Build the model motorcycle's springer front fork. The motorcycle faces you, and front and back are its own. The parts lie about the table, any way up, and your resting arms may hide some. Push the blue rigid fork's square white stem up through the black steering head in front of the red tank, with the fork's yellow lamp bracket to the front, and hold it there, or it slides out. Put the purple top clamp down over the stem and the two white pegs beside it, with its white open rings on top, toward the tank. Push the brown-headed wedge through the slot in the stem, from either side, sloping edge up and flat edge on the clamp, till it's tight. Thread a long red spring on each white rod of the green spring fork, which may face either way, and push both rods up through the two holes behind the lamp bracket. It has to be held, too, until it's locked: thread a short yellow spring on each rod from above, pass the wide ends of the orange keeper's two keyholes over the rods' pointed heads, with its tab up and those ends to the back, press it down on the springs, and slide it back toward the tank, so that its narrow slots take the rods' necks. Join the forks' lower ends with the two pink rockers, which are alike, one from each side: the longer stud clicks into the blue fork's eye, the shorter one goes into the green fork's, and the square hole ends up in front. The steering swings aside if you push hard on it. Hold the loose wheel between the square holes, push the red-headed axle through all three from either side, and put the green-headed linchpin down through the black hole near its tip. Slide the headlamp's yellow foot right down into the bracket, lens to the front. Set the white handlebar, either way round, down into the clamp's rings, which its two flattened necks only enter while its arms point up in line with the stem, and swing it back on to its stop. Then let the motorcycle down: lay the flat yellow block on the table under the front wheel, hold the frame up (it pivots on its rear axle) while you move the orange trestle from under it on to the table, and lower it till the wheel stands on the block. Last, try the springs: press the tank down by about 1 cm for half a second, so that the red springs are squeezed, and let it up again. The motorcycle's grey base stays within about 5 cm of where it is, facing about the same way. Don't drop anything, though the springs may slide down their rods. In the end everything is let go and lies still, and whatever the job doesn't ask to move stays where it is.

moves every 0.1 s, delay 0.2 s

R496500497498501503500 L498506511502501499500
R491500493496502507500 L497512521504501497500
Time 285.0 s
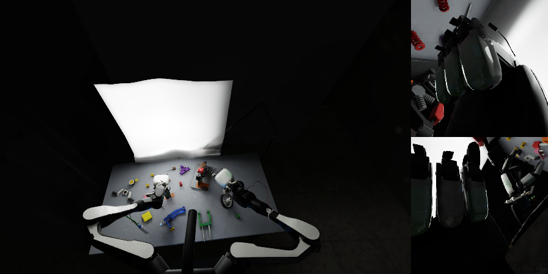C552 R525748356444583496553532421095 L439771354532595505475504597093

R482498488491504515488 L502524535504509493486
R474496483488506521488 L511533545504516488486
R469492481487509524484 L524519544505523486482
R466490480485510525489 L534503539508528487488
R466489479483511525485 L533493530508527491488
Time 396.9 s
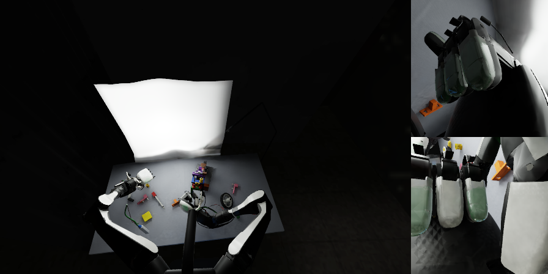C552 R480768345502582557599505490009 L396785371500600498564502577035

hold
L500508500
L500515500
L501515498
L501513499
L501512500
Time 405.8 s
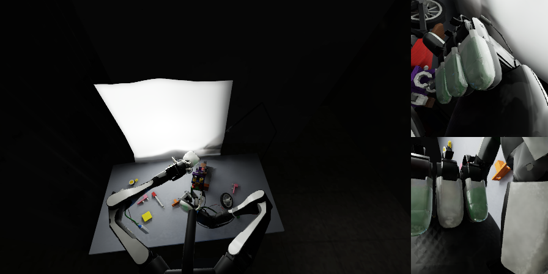C552 R480768345502582557599505490008 L480751383519598499558490581029

L471544492495511488500
L477527491494508493500
L469531486496513498500
L465532472489515494500
L456536459482515494500
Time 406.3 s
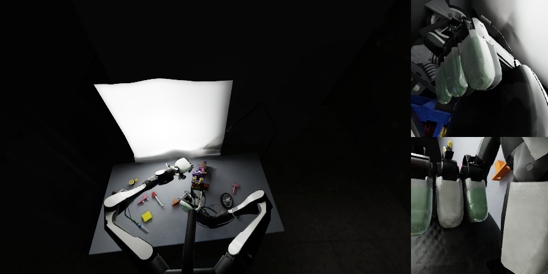C552 R480768345502582557599505490008 L470771380537592488567482572030

L451527458483514497500
L453521457482513497500
L463515461484510498500
L470512467487507499500
L486509476492505499500
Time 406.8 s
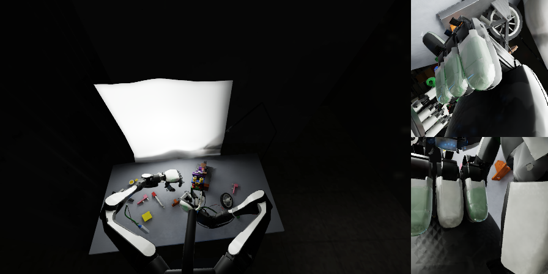C552 R480768345502582557599505490008 L451785359538580453582495557030

L497509484496503499500
L503505492
L503502497
L502500499
hold
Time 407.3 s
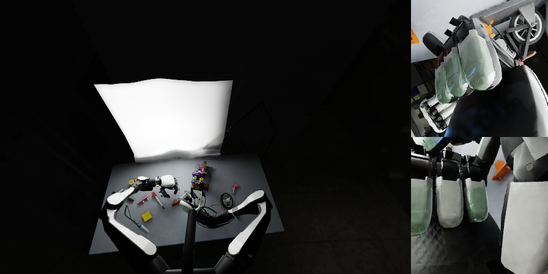C552 R480768345502582557599505490008 L445788350535574443585500552030

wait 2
L505507494
L507512491
L507510490
L507508492
L506508494
L504508494
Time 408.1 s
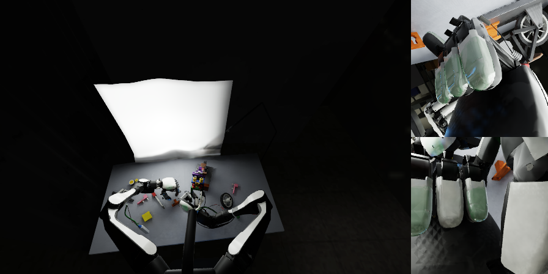C552 R480768345502582557599505490008 L447792348535574443585500552030

L504506494
L504504495
L503505496
L503506495
L503506495
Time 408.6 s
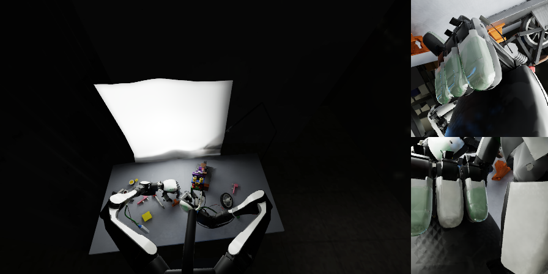C552 R480768345502582557599505490008 L449795345535574443585500552030

L503503496499500500469
L502501499499500500469
L501501500500500500482
L501500501500500500489
L500500501500500500489
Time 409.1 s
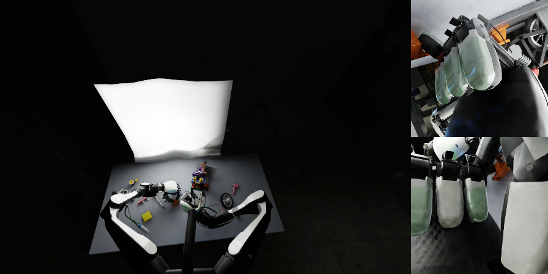C552 R480768345502582557599505490008 L450796344535574442585500552014

L500500501500500500489
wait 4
L500490502
L500479503
L504459510506504502490
L506444516511508504490
L505435522517509504490
L500435525521509506490
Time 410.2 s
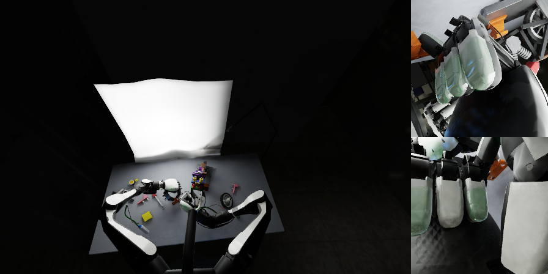C552 R480768345502582557599505490008 L452787345530576442588502548014

L494436525524508508490
L492437524527508509490
L495440521530509510490
L499442518531510510490
L515449514531513510490
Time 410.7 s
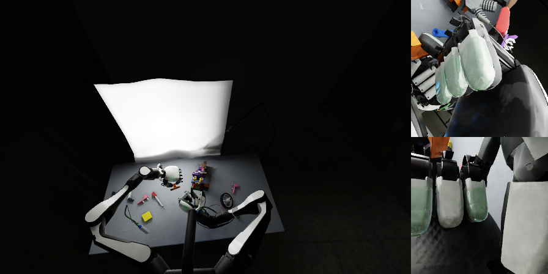C552 R480768345502582557599505490008 L452756358512595471594498534014

L529455512530515510490
L542462508527516508490
L548467505524516506490
L549474501521515504490
L547479498518513503490
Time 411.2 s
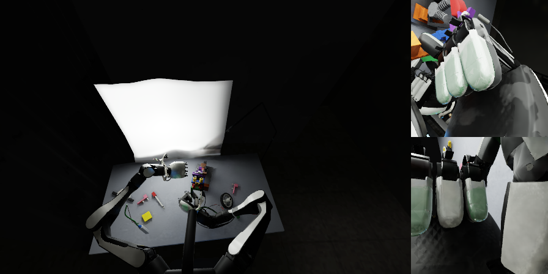C552 R480768345502582557599505490008 L462734365496598520599502513014

L546486494515513502490
L547489491515513501490
L544495487512511500490
L539500484510510500490
L524505487506507500490
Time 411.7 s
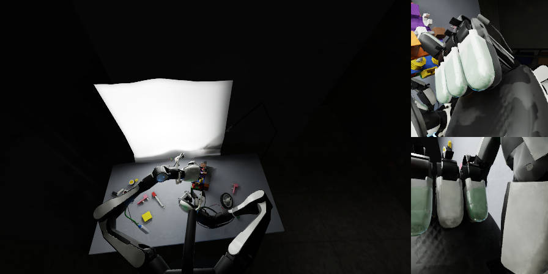C552 R480768345502582557599505490008 L484725365500587549600504493014

L511509490503504500490
L502507495
L499503498
hold
hold
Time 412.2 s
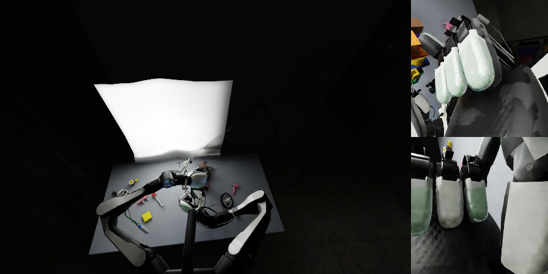C552 R480768345502582557599505490008 L492727361504583556599505485014

L499503498
L498505497
L498506496
L498506496
L499506496
L499506496
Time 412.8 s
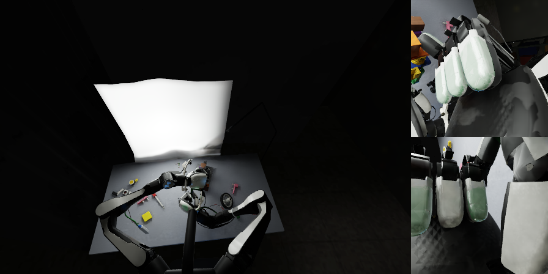C552 R480768345502582557599505490008 L492729360504583556599505485014

L499505497
L499505497
L499506496
L498507496
L498506497
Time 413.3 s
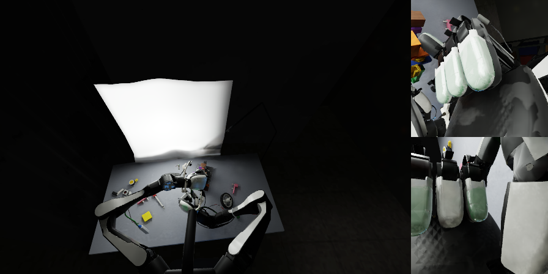C552 R480768345502582557599505490008 L492731359505583556599505485014

L498506497
L499505498
L499505498
L498505497
L498505497
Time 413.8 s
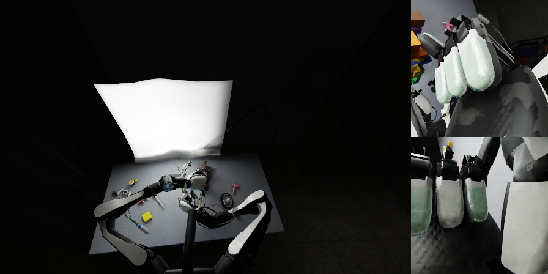C552 R480768345502582557599505490008 L492731359505582557599504485014

L499505498
L499504498
L499503498
R501498501 L499502499
R501498501 L499502499
R501498501 L499502499
R500498502
R501498502
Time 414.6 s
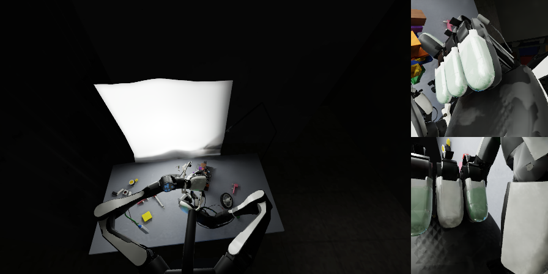C552 R479769344502583556599504491008 L492732358505582557599505485014

L500498501
L500498501
L500498501
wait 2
L500500500499500499490
L500502500
L500503502
L501503503
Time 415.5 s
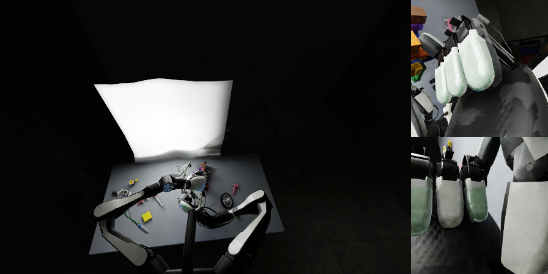C552 R480768345502582557599505491008 L491732358505583556599505484014

L501503505
L501503506
L501503507
L500503508
L500502506
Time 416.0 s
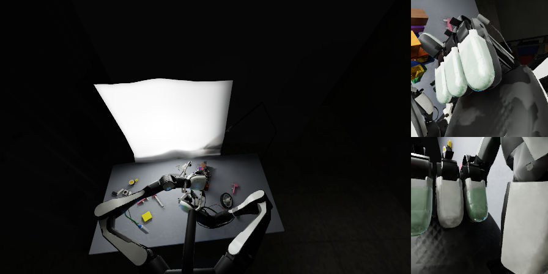C552 R480768345502582557599505491008 L492733359505583555599504484014

L500502503
L499502503
L499501504
L499501503
L499502503
L499501503
L499501503
L500499502501500500517
L501497500500500499517
L501497500500500499512
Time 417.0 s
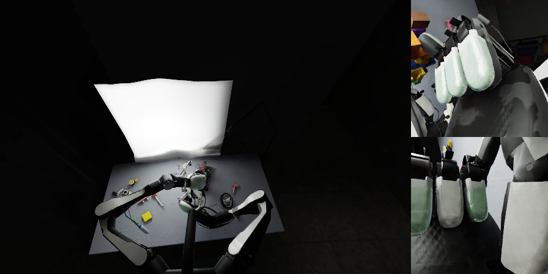C552 R480768345501582557599505491008 L492734360506584555599504484014

L501496501501500499509
L501496501501500499507
L501496501501500499506
L501496501501500499505
L501496501501500499505
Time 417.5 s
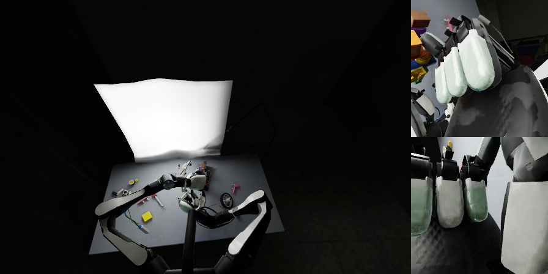C552 R480768345502582557599505490008 L492734360505584554599504484022

L501497501
L501498501
L501498500
L501498500
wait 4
R500500500500500500518
R500500500500500500518
R500500500500500500513
R499501499500500500509
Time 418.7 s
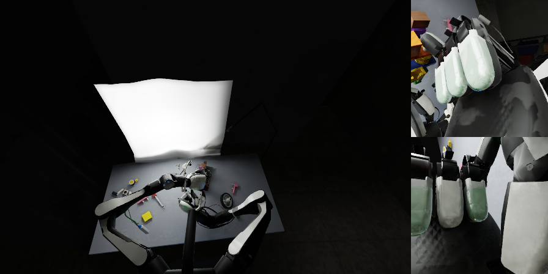C552 R480768345502582557599505490011 L492733360506584555599504484023

R499501499500500500507
R499501499499500500505
R499501499499499500505
R499500499500499500505
hold
hold
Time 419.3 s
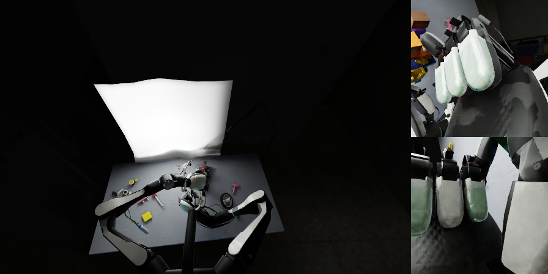C552 R480768346502582558599505490017 L492733360506584555599504484023

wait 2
L501499501
L500499501
L500500500
L496496493
L492491486
L482485476
L472483469502500500500
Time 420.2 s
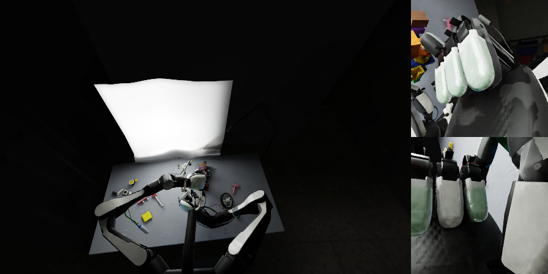C552 R480768346502582558599505490018 L491732359506584554599503484023

L454504479495496498508
L441526492488493496508
R500492495 L435540504480488494509
R500483490 L436541509475485493508
R497471486504498500500 L438540512474483493508
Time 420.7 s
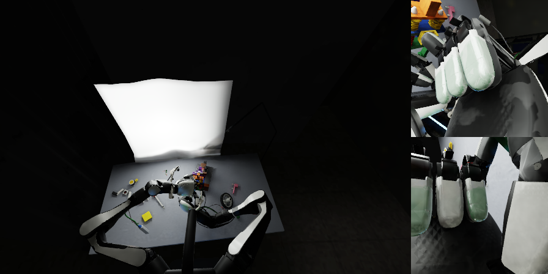C552 R480767345502582558599505490018 L475733350508587548599498486026

R494462486508496500500 L439539512474482493507
R491461490512492499500 L439537512473481493508
R490463495516490499500 L439536513473481493507
R490464497519489498500 L437532516476481494508
R490464496520489497500 L436531516477480495507
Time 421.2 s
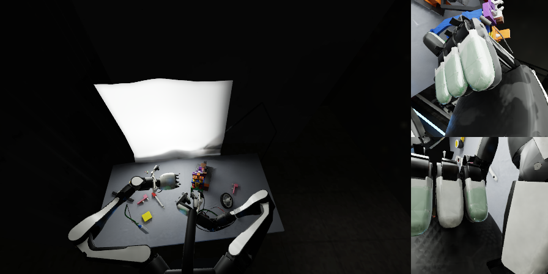C552 R477753340498573569600503499018 L447752354513599509598486517031

R490464494521489496500 L437528517479480495508
R491464493522489496500 L437528518480481495507
R490464488525489496500 L438529516483483496506
R490462485528488495500 L438531514484484497505
R490466480528487494505 L444536503485488498505
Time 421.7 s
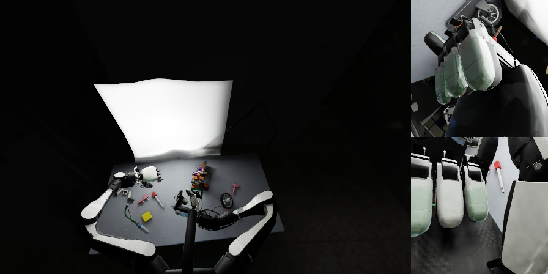C552 R471734337486542590598492519018 L416765362526594478584490553035

R492467478530487493505 L449541494487493499505
R493473476530488492506 L467541483489498499505
R494477475530489492506 L481539479492500500505
R496484473530489491506 L495529481495501499505
R497489472531489491505 L500520487
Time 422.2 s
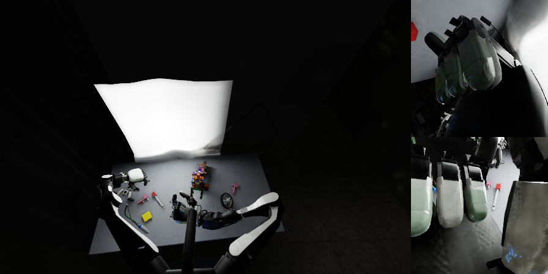C552 R466718326466494594589467530019 L392781360532587462575501566036

R499496472530490490506 L502509494
R500501473530490489506 L501502498
R502508475529491488506
R503512477530491488506
R505518480529491487506
